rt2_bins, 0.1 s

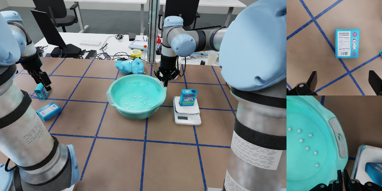R 562 -92 156, -1 0 -100, 23 -97 0, 8. L 450 493 184, 0 0 -100, 54 84 0, 87. Camera -111 -18 674, 74 5 -67, 7 -100 1

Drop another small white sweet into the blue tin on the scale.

0 127 109 128 128 128 126 255 128 128 128 128 128 128 0
